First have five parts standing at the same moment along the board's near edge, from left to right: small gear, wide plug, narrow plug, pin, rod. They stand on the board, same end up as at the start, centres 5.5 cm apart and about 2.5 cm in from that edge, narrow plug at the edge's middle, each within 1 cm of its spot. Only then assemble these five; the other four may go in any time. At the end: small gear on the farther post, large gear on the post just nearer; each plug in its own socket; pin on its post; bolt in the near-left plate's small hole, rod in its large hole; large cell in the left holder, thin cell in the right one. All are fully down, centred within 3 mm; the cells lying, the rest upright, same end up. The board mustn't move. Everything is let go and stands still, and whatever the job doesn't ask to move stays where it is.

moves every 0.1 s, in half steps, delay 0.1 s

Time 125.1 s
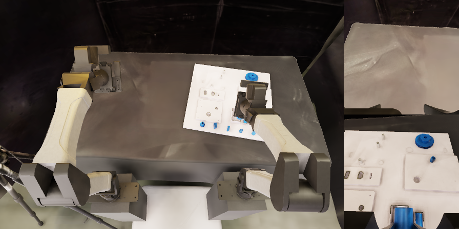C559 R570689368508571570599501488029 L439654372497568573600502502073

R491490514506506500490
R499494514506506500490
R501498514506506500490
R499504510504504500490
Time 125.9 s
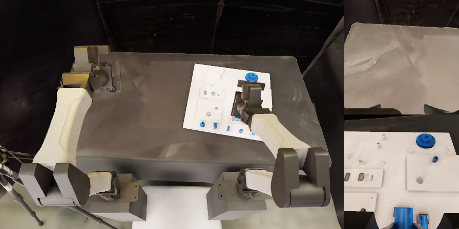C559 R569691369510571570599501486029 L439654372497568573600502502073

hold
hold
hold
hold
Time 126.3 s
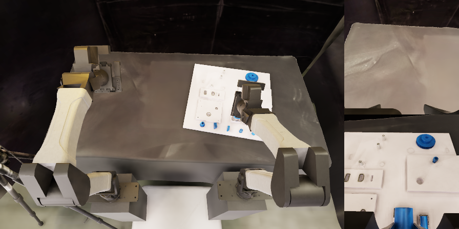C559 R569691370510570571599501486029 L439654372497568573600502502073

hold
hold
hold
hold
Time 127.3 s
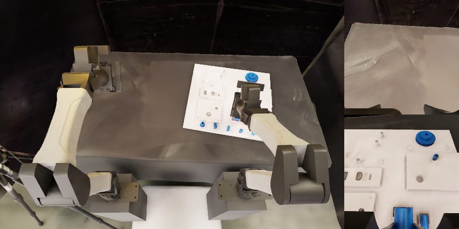C559 R569693369510571569599500485029 L439654372497568573600502502073

R500512498494498500490
R500510498
R500510500
R500508502496498500490
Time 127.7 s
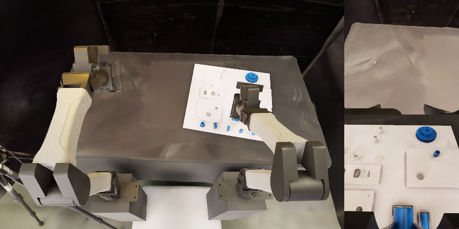C559 R569695369510573567599500485029 L439654372497568573600502502073

R500508502
R500510502
R500508502496498500490
R500508502
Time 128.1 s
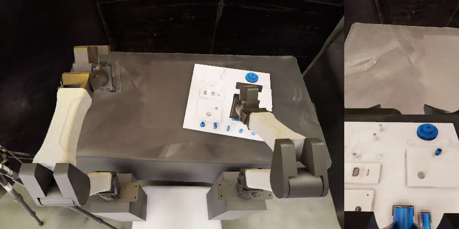C559 R569696369510574566599500485029 L439654372497568573600502502073

R500510500
R500500500500500500490
hold
R500498498
hold
R500496496
R500496496
R500496496500500500514
R500496496500500500513
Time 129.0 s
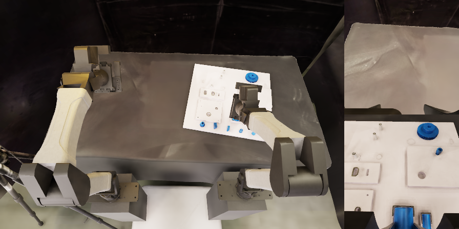C559 R569697369510574566599500485029 L439654372497568573600502502073

R500496496500500500513
R500496496
R498496496
R498498496
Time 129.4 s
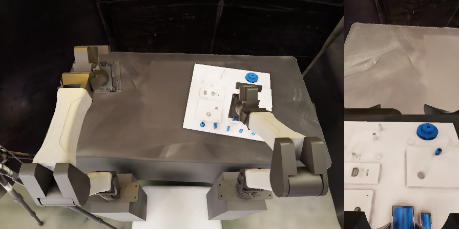C559 R569696369511574567599500485040 L439654372497568573600502502073

R498500496
R500502496
R500488496
R500474496
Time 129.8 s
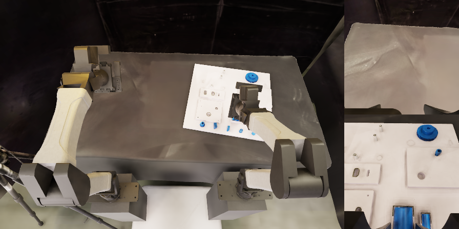C559 R569696369510574567599500485040 L439654372497568573600502502073

R500454500
R500434508
R503436490506496500500
R506450464506494500500
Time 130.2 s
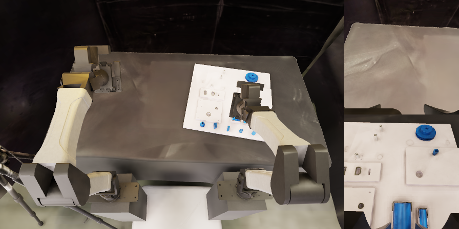C559 R569691367510575566599500485040 L439654372497568573600502502073

R508482430502490500500
R509508416498486500500
R508528420492488500500
R506532434492488500488
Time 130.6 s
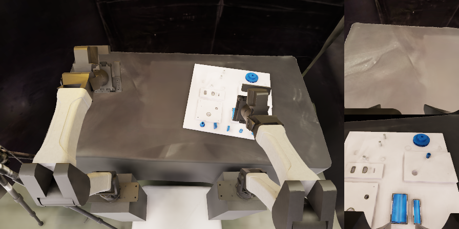C559 R570686359509570571599501487040 L439654372497568573600502502073

R503526450494488500488
R504524458496488500494
R504520466498490500508
R501518474498492500500
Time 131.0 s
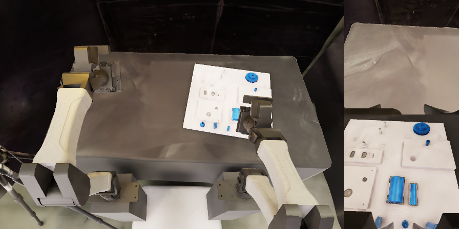C559 R571689350506571570600500491029 L439654372497568573600502502073

R499514478498492500500
R501512482498492500500
R501514488498494500500
R500520494496496500500
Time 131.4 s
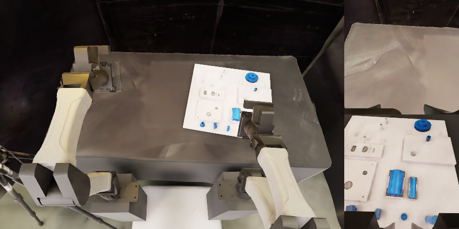C559 R571691347505570571600500493027 L439654372497568573600502502073

R498522498
R500516502
R500508506
R499500510
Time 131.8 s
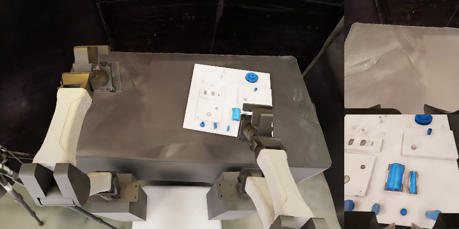C559 R571694345505573569600500493027 L439654372497568573600502502073

R499498510
R499498510
R499498510
R499498510
R500498508
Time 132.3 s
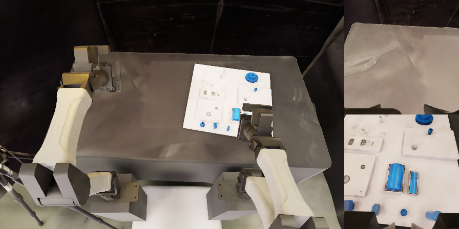C559 R571694346505572569600500494027 L439654372497568573600502502073

R502498504
hold
hold
hold
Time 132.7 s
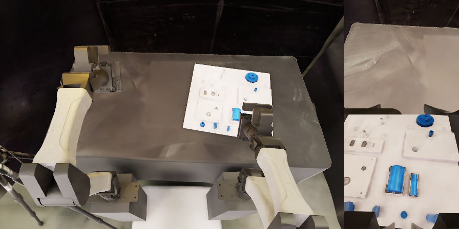C559 R571694346504572570600500494027 L439654372497568573600502502073

hold
R503502514
R505502526
R504500528
R504500528
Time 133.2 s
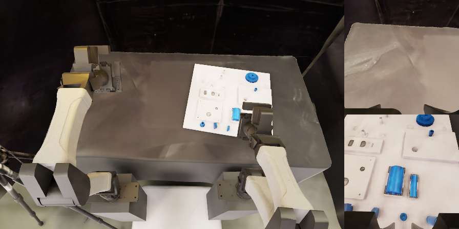C559 R571695348504573568600500494027 L439654372497568573600502502073

R504496528508498498500
R503494526510498499500
R501502516506498498500
R500508508
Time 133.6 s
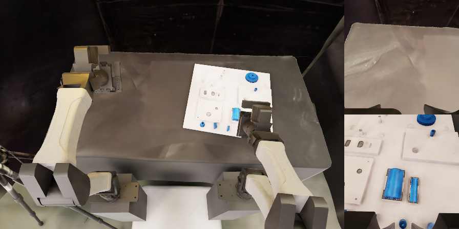C559 R572696350504572569600500495027 L439654372497568573600502502073

R500514504
R500518502
R500516504
R500508504
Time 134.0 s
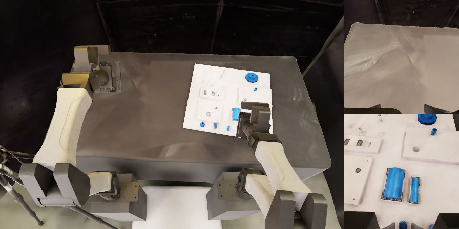C559 R572699351504572569600500495027 L439654372497568573600502502073

R500502506
R500498506
hold
hold
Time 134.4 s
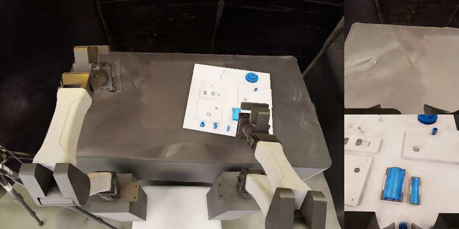C559 R572699351504572570600500495027 L439654372497568573600502502073

hold
hold
hold
hold
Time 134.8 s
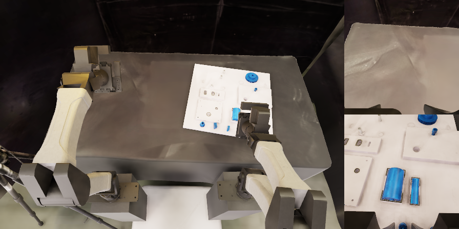C559 R572700351504572570600500495027 L439654372497568573600502502073

R500500500500500500473
R500500500500500500473
R500500500500500500485
R500500498500500500491
